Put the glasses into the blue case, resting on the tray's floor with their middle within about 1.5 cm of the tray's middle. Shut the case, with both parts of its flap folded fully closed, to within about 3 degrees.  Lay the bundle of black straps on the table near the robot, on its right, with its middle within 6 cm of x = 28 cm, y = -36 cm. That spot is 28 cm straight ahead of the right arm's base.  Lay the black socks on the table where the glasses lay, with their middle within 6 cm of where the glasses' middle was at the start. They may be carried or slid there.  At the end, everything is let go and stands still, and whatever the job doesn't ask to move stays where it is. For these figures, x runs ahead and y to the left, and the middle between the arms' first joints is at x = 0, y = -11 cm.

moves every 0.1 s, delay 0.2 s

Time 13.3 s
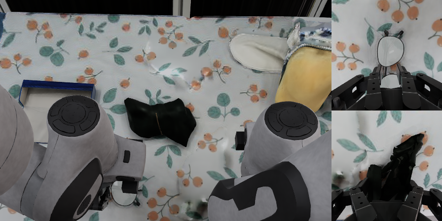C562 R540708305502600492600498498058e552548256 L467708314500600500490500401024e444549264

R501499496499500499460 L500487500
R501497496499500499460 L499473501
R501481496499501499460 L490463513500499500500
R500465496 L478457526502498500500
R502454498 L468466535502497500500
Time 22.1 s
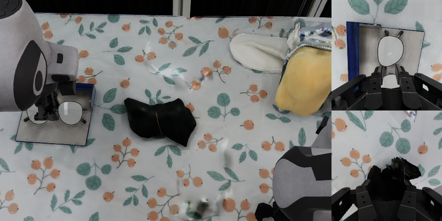C562 R565701305498599489584496446047e563545246 L435704357501600499503499400022e434557280

R504517502 L498511510
R503514502 L498510510
R503512502 L497508509
R502510503 L497507509
R502509503 L497506509
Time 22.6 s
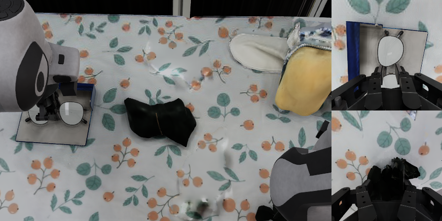C562 R565704304497599489584496446047e562546250 L436706358501600499503499400022e434558281

R502508503 L498506508
R502508502 L498506507
R502506501 L499505505
R501504501 L500504503
hold
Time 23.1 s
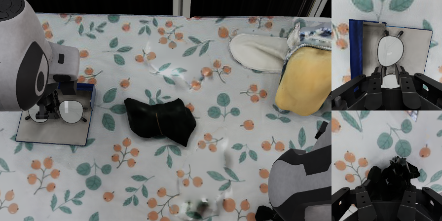C562 R566705305498599489585496447047e561546252 L435707359500600500503500400022e434559283

hold
R499501499500500500460
R499501498500500500460
R499501498500500500460
R499501498
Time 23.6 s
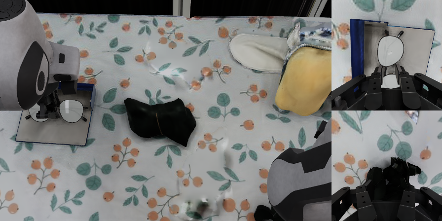C562 R566706305499599489585496447043e561547254 L435707360500600500503500400022e434559283

R499501498
R500501498
R500501498
R500501498
R500501498
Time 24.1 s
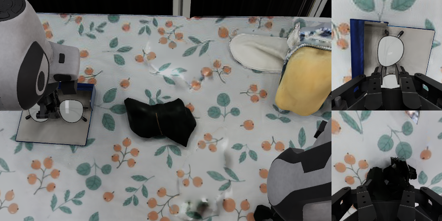C562 R566706306499599490585496447043e561547254 L435707360500600500503500400022e434559283

R500501498
R500501498
R500501497
R500501497
R500501497
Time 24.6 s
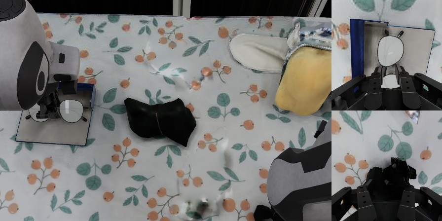C562 R566706306499599490585496447042e561547254 L435707360500600500503500400022e434559283

R500501497
R500501497
R500501497
R500501497
R500501497
R500501497
R500501497
R500501497
R500501497
R500501497
R500501497
R500501497
R500501497
R500501497
R500501497
R500501497
R500501497
R500501496
R500501496
R500501496
R500501496
R500501496
R500501496
R500501496
R500501496
R500501496
R500501496
R500501496
R500501496
R500501496
R500501496
R500501496
R500501496
R500501496
R500501496
R500501496
R500501496
R500501496
R500501496
R500501496
R500501496
R500501495
R500501495
R500501495
R500502495499500500540 L500500500500500500508
R500502495499500500540 L500500500500500500508
R500502495499500500540 L500500500500500500508
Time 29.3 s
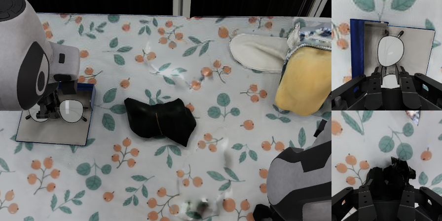C562 R566706306499600490585496447041e561547254 L435707360500600500503500400022e434560283

R500501495499500500536 L500500498
R500500497499501500523 L500497498
R500498499500501500510 L499494499
R500497500 L499494498
R500497500 L499494498
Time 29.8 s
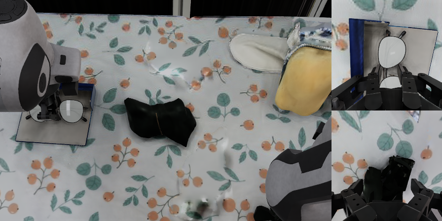C562 R566707305499599489585495448085e560547255 L435709360500600500503500400030e434560285

R500497500 L499494498
R500497500 L499494498
R500497500 L499494498
R500497500 L500495498
R500497500 L500496497
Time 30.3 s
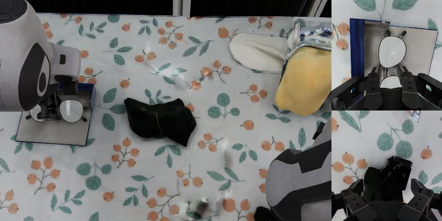C562 R566707305499599489585495448085e560547255 L435709361500600500503500400030e434560284

R500497500 L500498496
R500497500 L500499496
R500482500 L500493496
R500468500 L500487497
R500455499 L500482497
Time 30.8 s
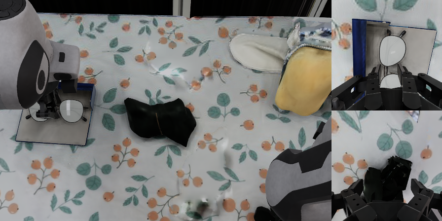C562 R566707305499599489585495447085e561547253 L435707361500600500503500400030e434559283

R500446499 L500478498
R501451498 L501481498
R499452499 L501483496
R495455501 L501484494
R495464500 L502488493
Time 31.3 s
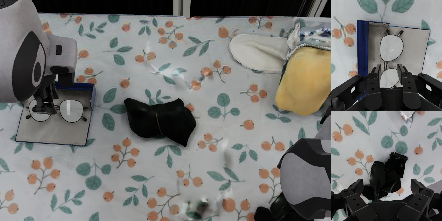C562 R565692307498599489584496447085e565544236 L434701360499600500503500400030e434557279

R485473508498504502500 L501493488
R476481516496508505500 L501498483
R471488518495510507500 L500501481500499499500
R464495523493511507500 L500502480
R460501525493511507500 L499502482
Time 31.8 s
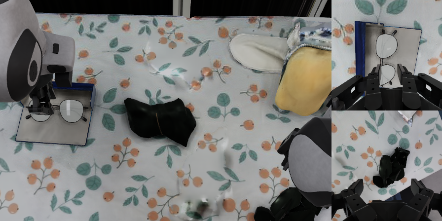C562 R560680309493599490581500442085e568544223 L434697357499600499503499400030e434554275

R458507528492511508500 L499502483502498499500
R468511523492508505500 L499502488503498499500
R469513525492508505500 L499504491503498499500
R466513526492509506500 L499507493503498499500
R461511529492511507500 L499510493502498499500
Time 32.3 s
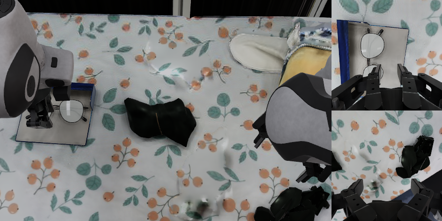C562 R546677316480597489572507431085e567543230 L434698350499600498503498400030e434552272

R468510524493508505500 L499509496502498499500
R467511525493508505500 L499511499
R463511526493509506500 L499513502
R458511529492510508500 L500516504
R466511524493508506500 L500516505
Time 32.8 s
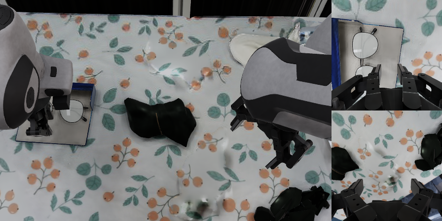C562 R535678324470594487562510422085e562544240 L434700347499600498504498400030e434552272

R465512526493508506500 L500519506
R462512527493509506500 L500521506
R457512529493510508500 L500523507
R465512524494508506500 L500521507
R463513525494508506500 L500518507
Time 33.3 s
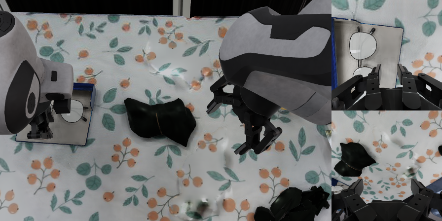C562 R522678332459590487550511414085e557545249 L434703346499600499505499400030e434553273

R461513527494509507500 L500514508
R456512530494510508500 L499511509
R464512525495508506500 L499509509
R463513526494508507500 L499509509
R460513527494509508500 L500509508
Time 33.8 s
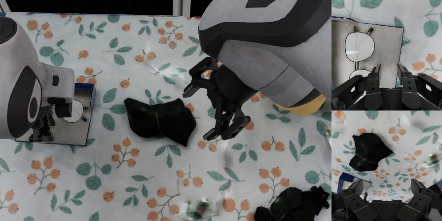C562 R510678340449585489538511408085e552548257 L434705346499600498505499400030e434554275

R455513530494510509500 L500508506
R464513525495508507500 L500505505
R462514525495508507500 L500502503
R460513527494509508500
R456513530494511509500 L500497500
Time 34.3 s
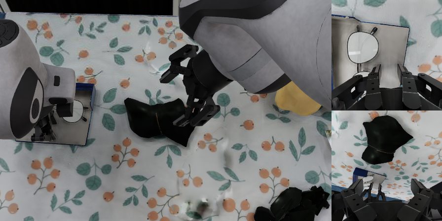C562 R497679348440580492526510404085e547552264 L434708348500600500505500400030e434556278

R464513525495508507500 L500497499
R463514526495508508500 L500497498
R460514528495510508500 L500497498
R456513532495511510500 L500497498
R464513527496509507500 L500497498
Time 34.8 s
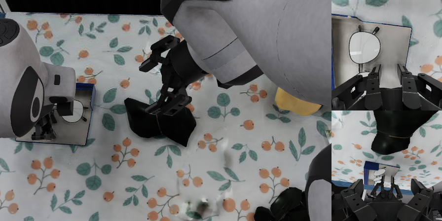C562 R485679356432574497513507401085e543556270 L434708349500600500505500400030e434556279

R463516528496509507500 L501497498
R462518530496511508500 L501497498
R457519532495513509500 L501497498
R467518526496510507500 L501497498
R467527523497507504500 L501497498
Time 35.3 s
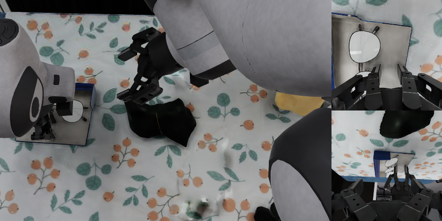C562 R472680363425566502500503400085e539561276 L433708349500600500506500400030e434556279

R467533522498505503500 L501498497
R471531519499504502500 L501499497
R472536516499503502500 L501500496
R474538513 L500500497
R477538511
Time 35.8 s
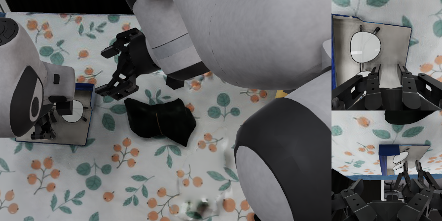C562 R461685369422562506493500400085e535567282 L434707349500600500505500400030e434556278

R481533510
R483530510
R485526510
R486524509
R488522508
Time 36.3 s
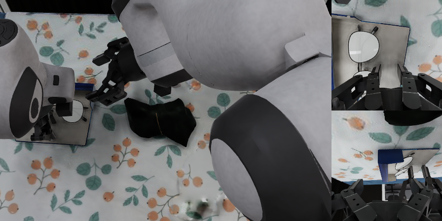C562 R456693370422562505491497400085e531574287 L433707348500600500506500400030e434556278

R489522508503500501500
R490522507503500501500
R490522507503500500500
R490522507503500500500
R491520507503500500500
